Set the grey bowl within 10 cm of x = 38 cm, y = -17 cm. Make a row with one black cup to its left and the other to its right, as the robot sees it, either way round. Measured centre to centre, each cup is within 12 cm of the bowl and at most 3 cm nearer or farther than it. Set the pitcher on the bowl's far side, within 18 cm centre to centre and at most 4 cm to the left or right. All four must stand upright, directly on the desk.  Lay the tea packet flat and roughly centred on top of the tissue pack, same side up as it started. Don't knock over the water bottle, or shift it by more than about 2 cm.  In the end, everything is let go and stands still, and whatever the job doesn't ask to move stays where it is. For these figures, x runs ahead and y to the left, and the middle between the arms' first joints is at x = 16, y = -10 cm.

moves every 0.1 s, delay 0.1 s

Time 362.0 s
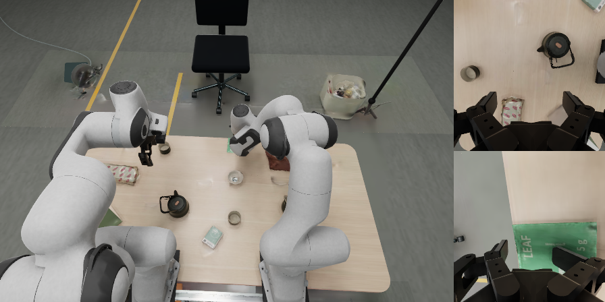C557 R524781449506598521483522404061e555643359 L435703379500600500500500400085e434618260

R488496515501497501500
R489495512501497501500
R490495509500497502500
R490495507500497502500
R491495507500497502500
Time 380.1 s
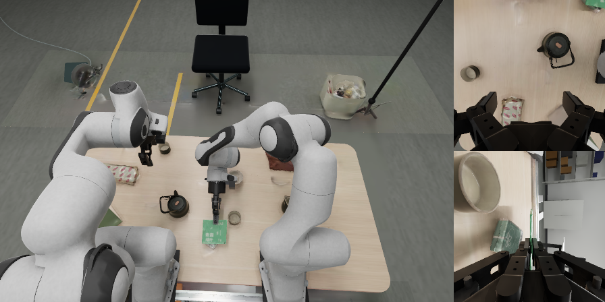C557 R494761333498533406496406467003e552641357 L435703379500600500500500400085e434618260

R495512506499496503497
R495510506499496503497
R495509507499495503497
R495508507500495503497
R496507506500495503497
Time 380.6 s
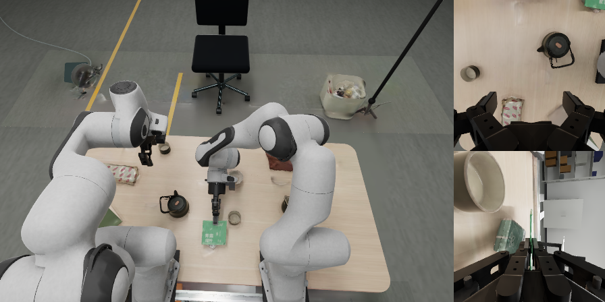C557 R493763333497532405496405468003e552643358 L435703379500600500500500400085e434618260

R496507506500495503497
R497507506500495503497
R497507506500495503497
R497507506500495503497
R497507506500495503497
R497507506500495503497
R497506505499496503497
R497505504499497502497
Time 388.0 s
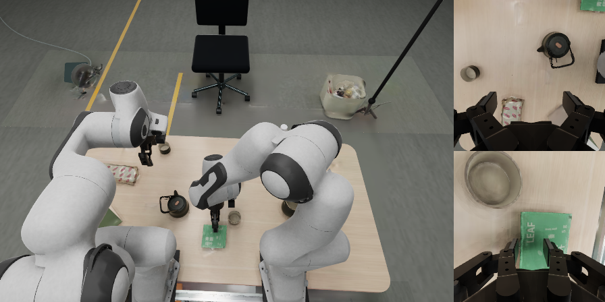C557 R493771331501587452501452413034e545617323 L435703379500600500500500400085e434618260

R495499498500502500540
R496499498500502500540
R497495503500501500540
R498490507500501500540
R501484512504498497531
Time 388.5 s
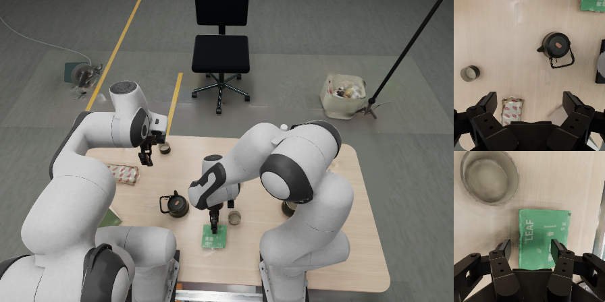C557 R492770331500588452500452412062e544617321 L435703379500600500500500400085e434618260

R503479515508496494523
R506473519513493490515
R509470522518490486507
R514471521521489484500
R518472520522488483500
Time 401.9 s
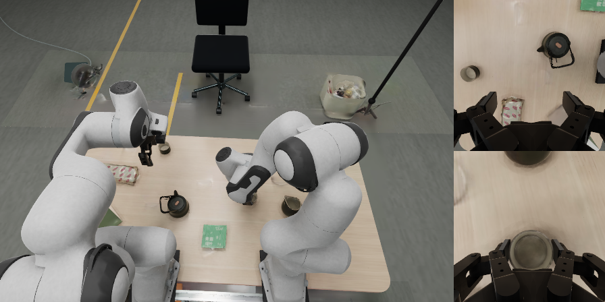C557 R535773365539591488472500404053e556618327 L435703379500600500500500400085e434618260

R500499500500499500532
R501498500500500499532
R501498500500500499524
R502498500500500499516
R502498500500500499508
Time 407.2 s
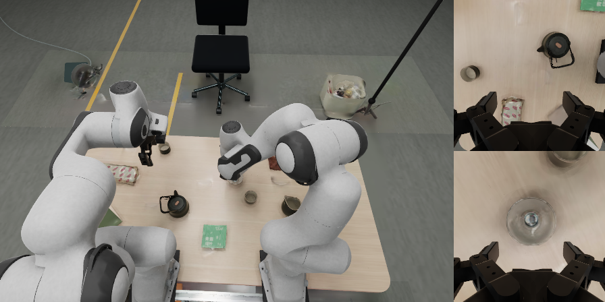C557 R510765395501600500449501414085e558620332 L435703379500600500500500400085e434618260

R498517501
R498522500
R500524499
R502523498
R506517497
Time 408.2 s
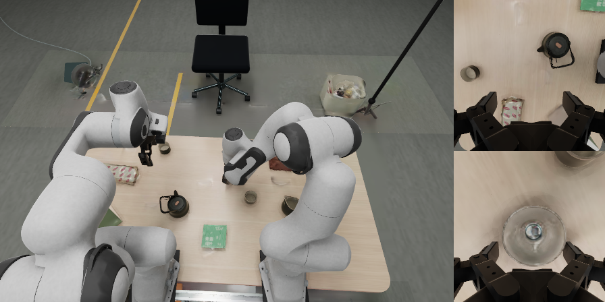C557 R512775394501600499448500414085e559625339 L435703379500600500500500400085e434618260

R510498492
R512497492
R514496492
R513495493
R512494494
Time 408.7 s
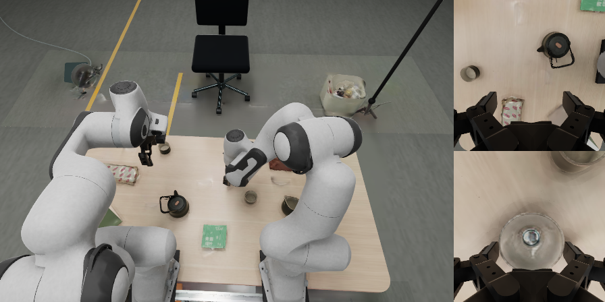C557 R513776392501600499448499415085e559624339 L435703379500600500500500400085e434618260

R511493496
R510493497
R508493497
R506494497
R505495497
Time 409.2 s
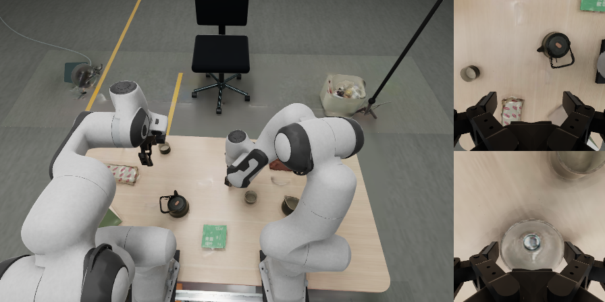C557 R515776391501600499447500415085e559624338 L435703379500600500500500400085e434618260

R504496497
R504496498
R504496498
R503497498
R502497498
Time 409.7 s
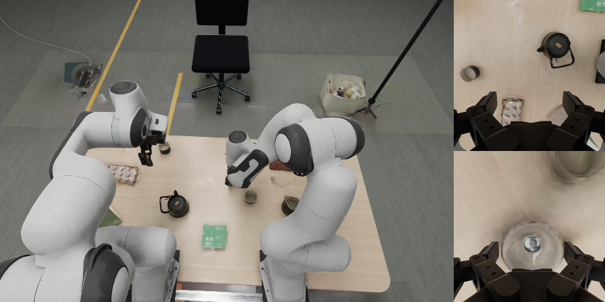C557 R516775391502600500447500415085e559623338 L435703379500600500500500400085e434618260

R502497498
R502497498
R502497499
R501497499
R501497499
R501497499
R501497499
R501497499
R502498498
R502499498
R501499498
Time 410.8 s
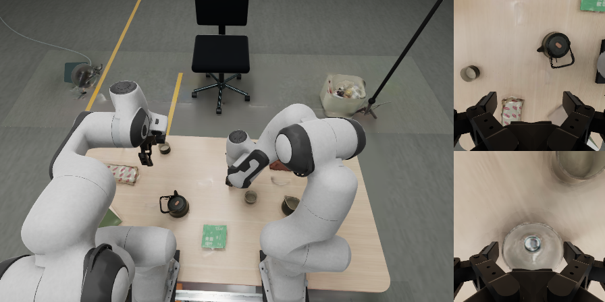C557 R516775391501600500449501414085e559623337 L435703379500600500500500400085e434618260

hold
hold
hold
R500500500499500501460
R500500500499501501460
R500500500499501501460
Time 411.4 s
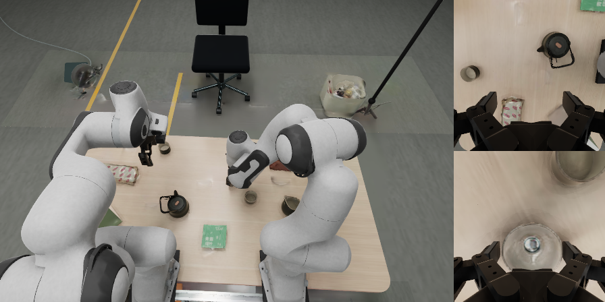C557 R516774391501600500449501414077e559623336 L435703379500600500500500400085e434618260

R499501499499501501460
R499501499499501501460
R498501499499501501460
R498501499
R498501499
R498501499
R498501499
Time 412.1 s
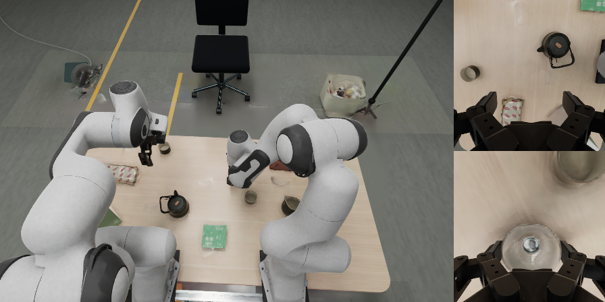C557 R517774391501600500449501414073e560622336 L435703379500600500500500400085e434618260

R498486498
R498471497
R499466484500498499490
R502467471501496497490
R504474462501495495490
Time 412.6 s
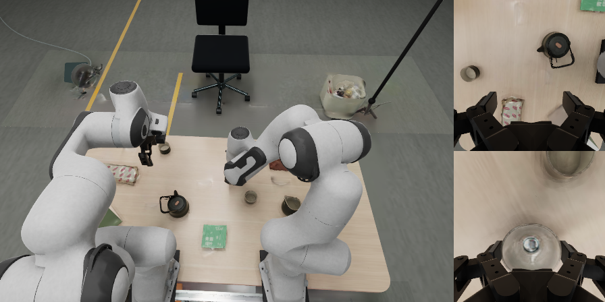C557 R513769390496600498448497414073e559620331 L435703379500600500500500400085e434618260

R505484455501495495490
R506491452502495495490
R505495454502495495490
R506497469503496496490
R504505478503497497490
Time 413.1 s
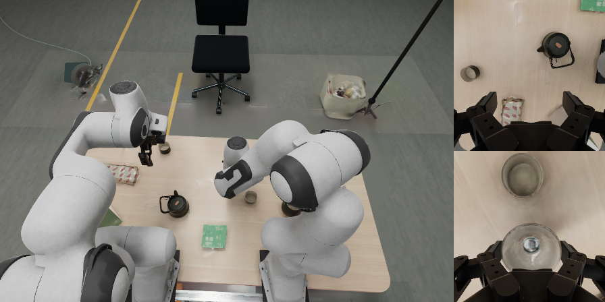C557 R511765373499600497453497412073e552614315 L435703379500600500500500400085e434618260

R501511485503497498490
R498515486
R495517487
R494517491
R493517494
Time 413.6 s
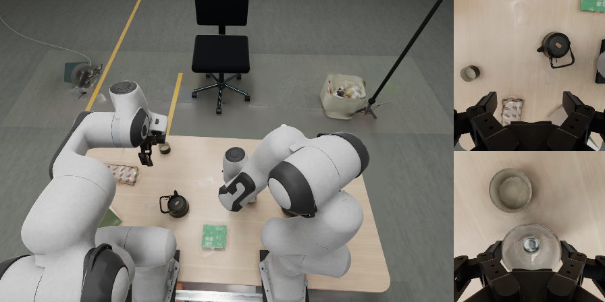C557 R514768367503600501457502410073e551613314 L435703379500600500500500400085e434618260

R492516496498502502490
R492515498
R491512500
R490511502
R490511503
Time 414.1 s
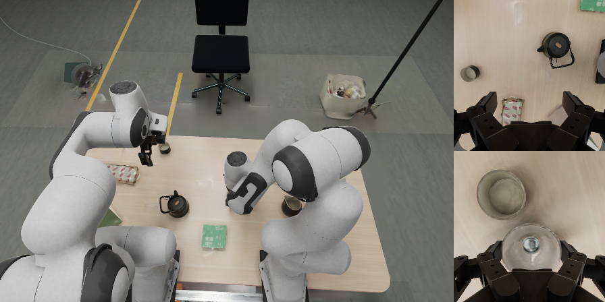C557 R514772365501600500457500410073e554615321 L435703379500600500500500400085e434618260

R491509504
R491507504
R492505504
R492504504
R493503504
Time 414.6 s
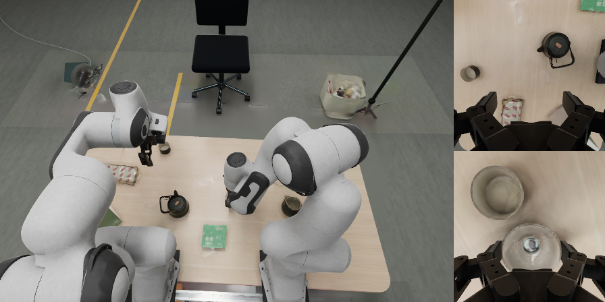C557 R513774365501600499457500410073e554617324 L435703379500600500500500400085e434618260

R493503504
R493503505
R493503505
R493503505
R493503504
R493503504
R494503503
R495502503
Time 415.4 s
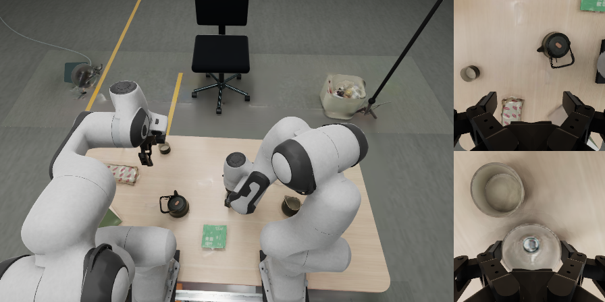C557 R513774365501600499457500410073e554617325 L435703379500600500500500400085e434618260

R496502503
R496502503
R496502502
R496502502
R496502502
R496502502
R496502502
R497502502
R498502501
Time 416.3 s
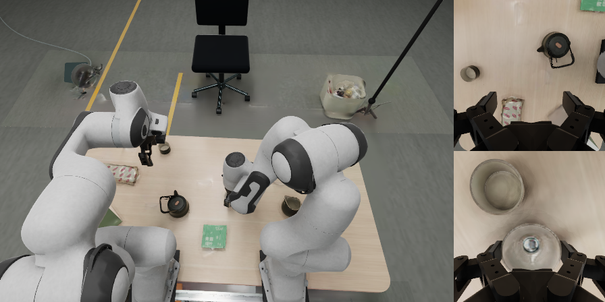C557 R512774366501600500456500410073e554617326 L435703379500600500500500400085e434618260

R499502500
hold
R500502499
hold
hold
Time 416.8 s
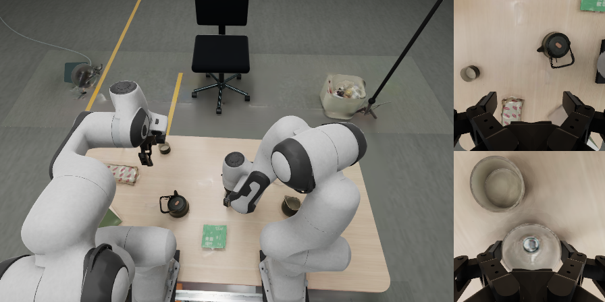C557 R512774366500600500456500410073e554617326 L435703379500600500500500400085e434618260

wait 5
R500502499499500500514
R500501499499500500512
R500501499499500500512
R501500500500500499506
hold
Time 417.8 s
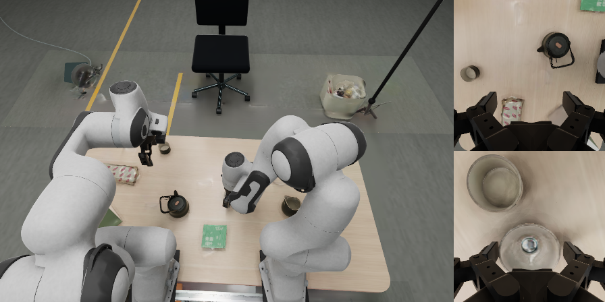C557 R511775366500600499456499410085e554618327 L435703379500600500500500400085e434618260

R502498502
R502497502
R502497501
R503480501
R504464501
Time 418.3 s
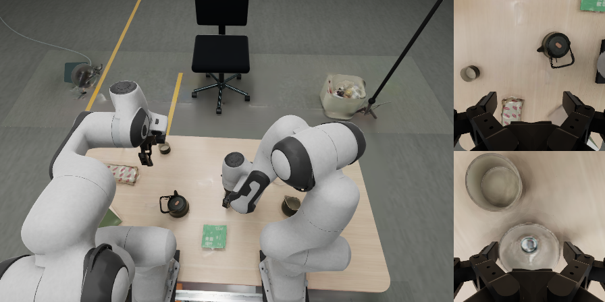C557 R510775366500600499455499411085e554617324 L435703379500600500500500400085e434618260

R523448499498498500500e462478383
R547438497497496499500e460480356
R551447495499496498500e463485369
R561453491498495500500e471491379
R563459488498494502500e479496394
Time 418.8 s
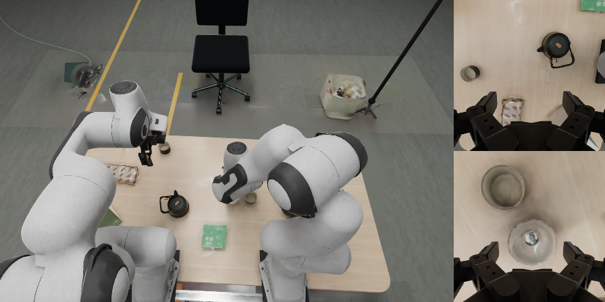C557 R513765367498600492454492412085e549613310 L435703379500600500500500400085e434618260

R564467488499494502500
R552478490500496501500
R549485489499497501500
R548488488497497502500
R551488487496497503500
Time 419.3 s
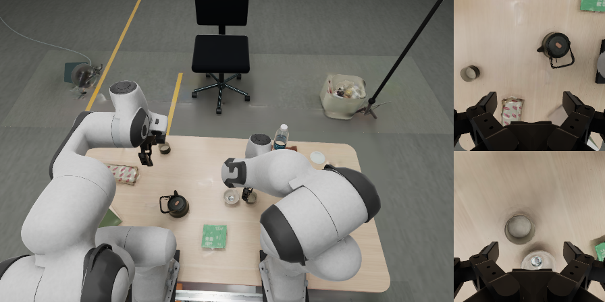C557 R532755363496599486458485410085e545612289 L435703379500600500500500400085e434618260

R544489490497498503500
R547489491497497502500
R550488490496497501500
R555487489495496501500
R546489490497497501500
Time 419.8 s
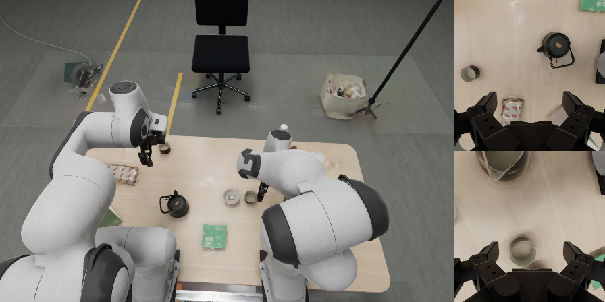C557 R545752361492598479460478411085e546612286 L435703379500600500500500400085e434618260

R546488490496497502500
R546487490496496502500
R550486490495496503500
R541487493496497503500
R539488493496497503500
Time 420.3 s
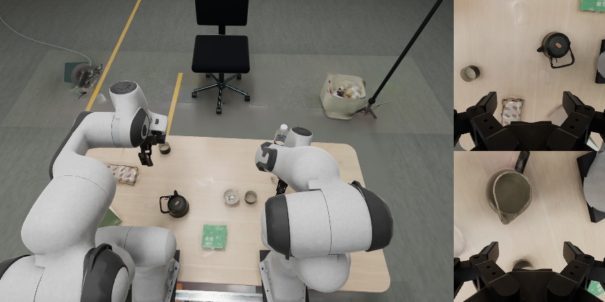C557 R561749358491596472462471412085e547612286 L435703379500600500500500400085e434618260

R536489493496497503500
R534490493496496503500
R531492494496497503500
R523494495496497503500
R517499495497497503500
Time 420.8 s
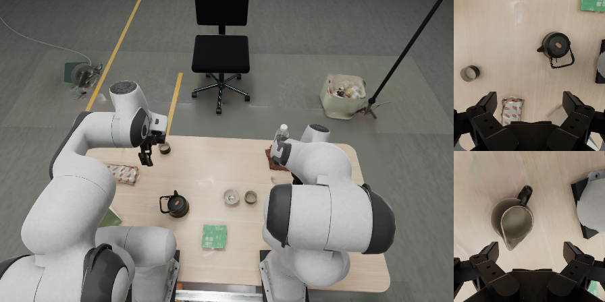C557 R574746355490594468464466413085e548612288 L435703379500600500500500400085e434618260

R512504494498497503500
R509506493498497503500
R508507493499498503500
R508506495500498502500
R507507496
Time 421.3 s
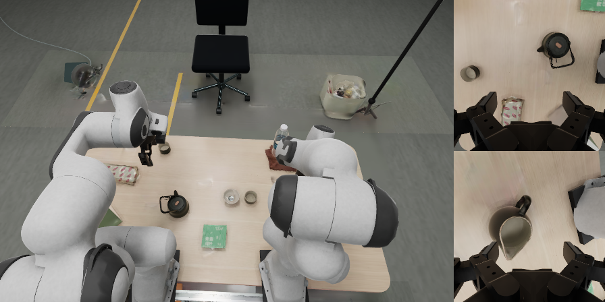C557 R577747353488593464465462414085e550611291 L435703379500600500500500400085e434618260

R506508497501498501500
R504508497502498501500
R504506497502498501500
R504504497502498501500
R504503497502498501500
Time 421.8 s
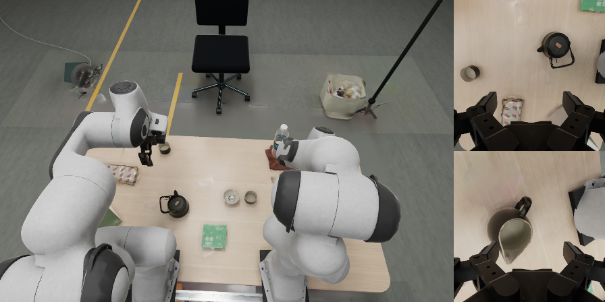C557 R577749353488592463465461415085e551611294 L435703379500600500500500400085e434618260

R504502497502498501500
R505502497502498501500
R505502497502498501500
R505502497502498501500
R505502498502498501500
R505502498503498501500
R504502498
R502502497
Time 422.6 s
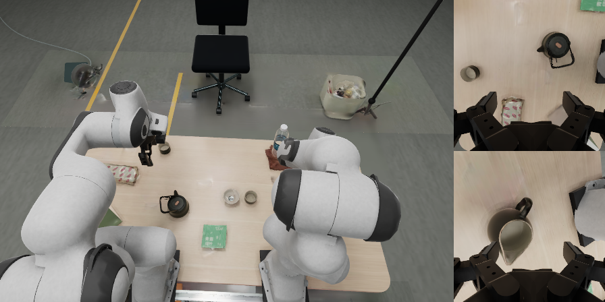C557 R578749353487592463466461414085e552611294 L435703379500600500500500400085e434618260

R501502497
R501501497
R501501497
R501501497
R501501497
R501501497
R501501497
R500500497
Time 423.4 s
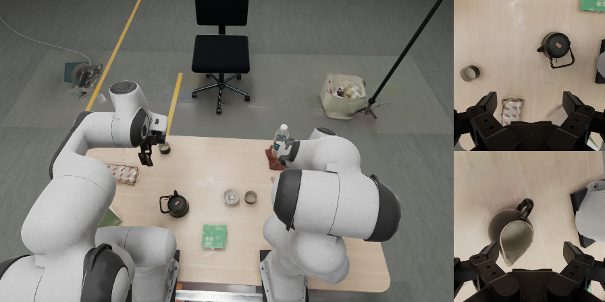C557 R578750352487592464467462414085e552611294 L435703379500600500500500400085e434618260

R499499498
R498498499
R498498500
R498498501
R497499501
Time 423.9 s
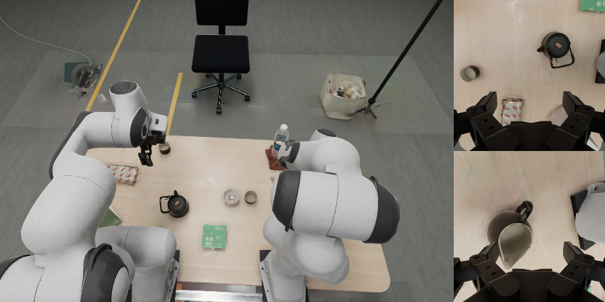C557 R579750352487593464468462413085e551611293 L435703379500600500500500400085e434618260

R497499501
R498502497500501500460
R500505494500502500460
R499511492500502500460
R498516491500502500465
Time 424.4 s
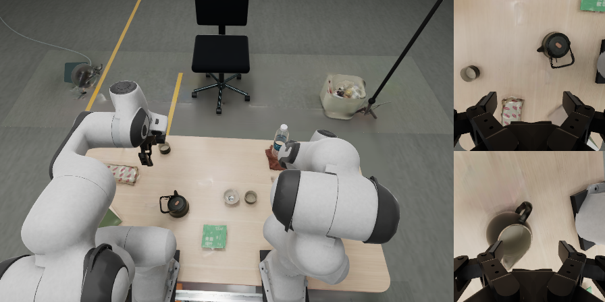C557 R579751351487593464467462413068e551611294 L435703379500600500500500400085e434618260

R496519491500501500474
R495520493500501500483
R495517495500501501491
R495514497
R496512498
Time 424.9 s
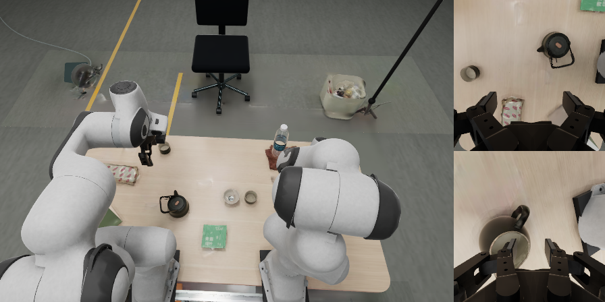C557 R579757347488593465467463413038e552611295 L435703379500600500500500400085e434618260

R496512499
R496511499
R496512499
R496512499
R496509499
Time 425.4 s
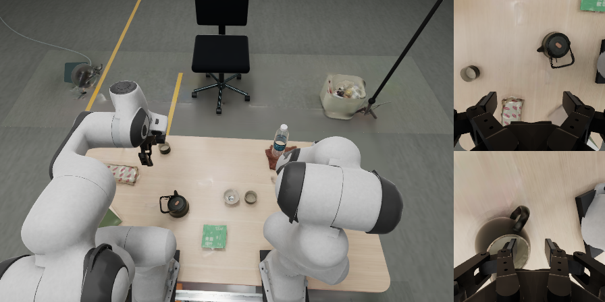C557 R578760346488593466466464413038e554611298 L435703379500600500500500400085e434618260

R496507500
R497504501
R497503502
R498502502
R498502502
R498502502
R498502502
R498502502
R498502502
R498502502
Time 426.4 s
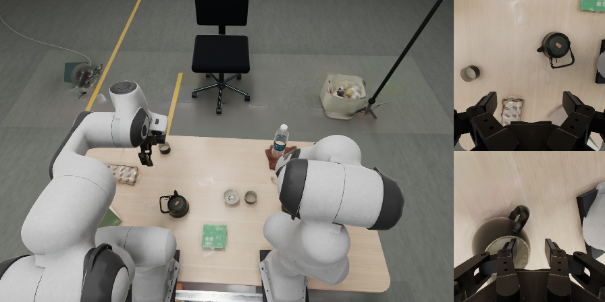C557 R578762345487593465467463413038e555611299 L435703379500600500500500400085e434618260

R498501503
R499500503
R499499503
R499499503
R499499503
R499499503500501499462
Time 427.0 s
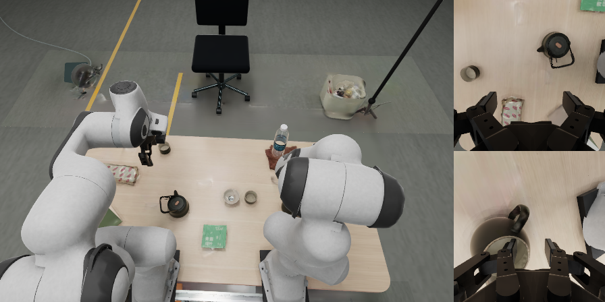C557 R577762345487593465467463413038e556611300 L435703379500600500500500400085e434618260

R499499503500501499462
R499499503499501499465
R499499503499501500474
R500499503499501500483
R500498503500501500491
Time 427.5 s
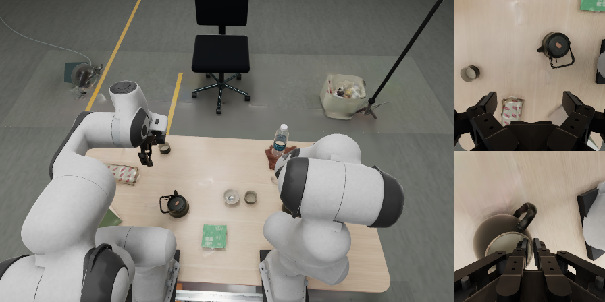C557 R577762345487593465467463413007e556611300 L435703379500600500500500400085e434618260

R500498503500501500495
R500498503500501500495
R500498503500501500495
R500498503
R500498503
R500499502
R500499502
R499483501
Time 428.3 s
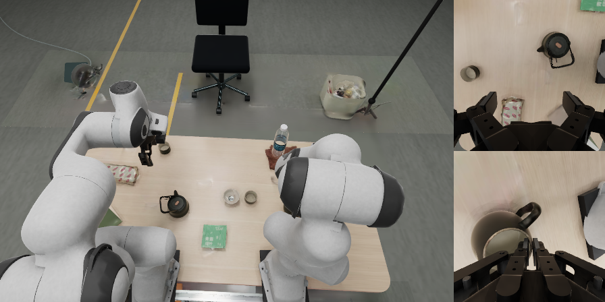C557 R577762346487593465467463413005e555611300 L435703379500600500500500400085e434618260

R498467501
R486452509499498500495
R475442517500495499495
R463454523502491499495
R456469525502489499495
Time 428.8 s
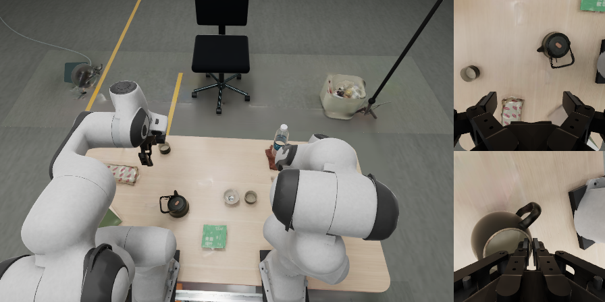C557 R574750351487592464469462413005e550611293 L435703379500600500500500400085e434618260

R454483523501489499495
R466492514499492500495
R466496515498493501495
R464497518498493501495
R458498523498492501495
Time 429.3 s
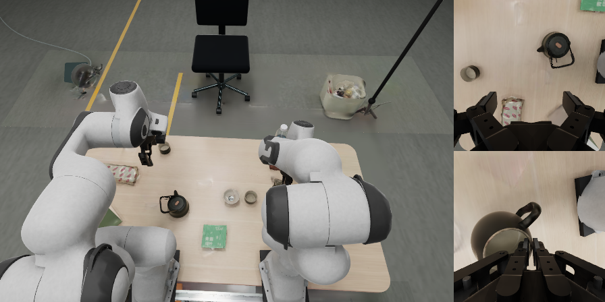C557 R563746359493593465478464409005e547612290 L435703379500600500500500400085e434618260

R465498518498494501495
R463499519498494502495
R462499520498493501495
R458499524498492501495
R467499518498494501495
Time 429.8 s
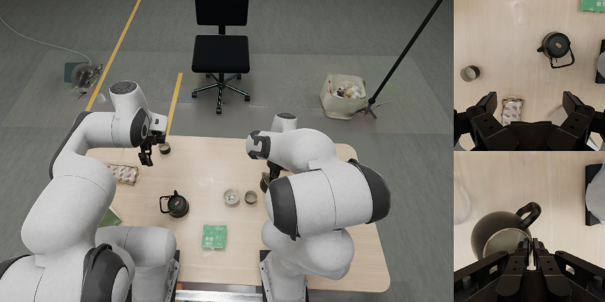C557 R549746368496593464487464407005e550611298 L435703379500600500500500400085e434618260

R467500519498493500495
R467500521498492499495
R463500524498490498495
R471500519498492498495
R470500520498491498495
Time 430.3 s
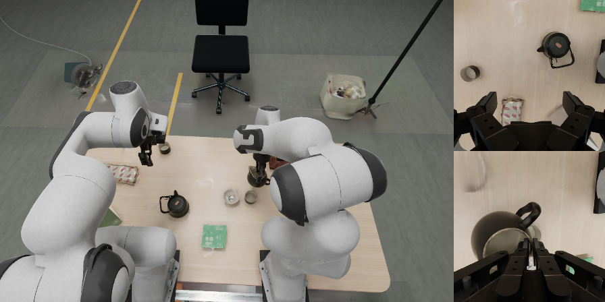C557 R538746376497593464495464407005e552612306 L435703379500600500500500400085e434618260

R469500521498491498495
R465500525498490498495
R472499519498492498495
R470503519497491498495
R470506520497490498495
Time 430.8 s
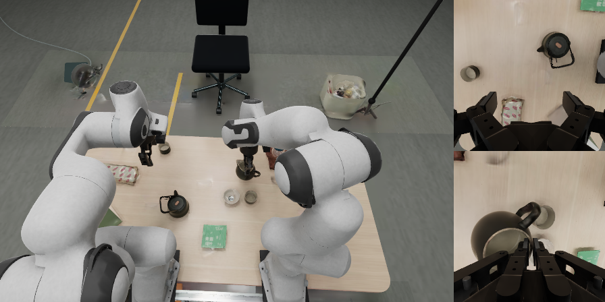C557 R527746384500594465504465407005e555614317 L435703379500600500500500400085e434618260

R466508523497489497495
R473506518498491498495
R479515513498494498495
R487521509498496497495
R492524507498497497495
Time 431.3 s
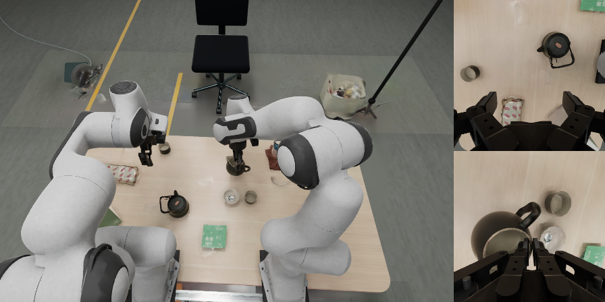C557 R517750391503593464512464408005e558618329 L435703379500600500500500400085e434618260

R492525507499497497495
R494518507500498498495
R497516506501498498495
R499513505501498497495
R500511504501498497495
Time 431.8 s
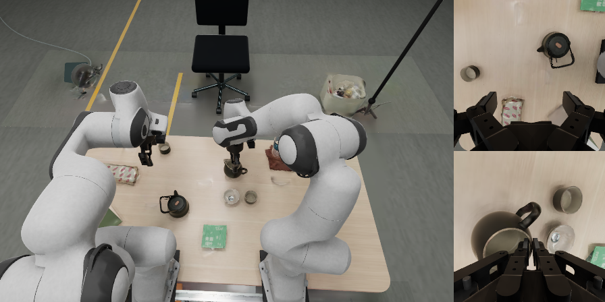C557 R515757392503592462513461409005e560623337 L435703379500600500500500400085e434618260

R500511503501498497495
R500509503502498497495e492503505
R501510503502498497495e492503504
R501510503502497497495
R500508502502497497495
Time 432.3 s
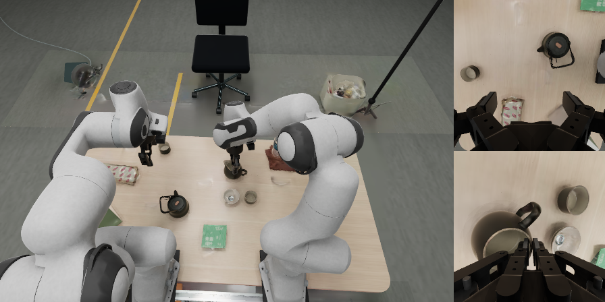C557 R515761393503592461513461409005e560625340 L435703379500600500500500400085e434618260

R500505502502497497495
R501503502502498497495
R502501503502498497495
R502501502502498497495
R502501502502498497495
R502501502502498497495
R502501502502498497495
R502501502502497497495
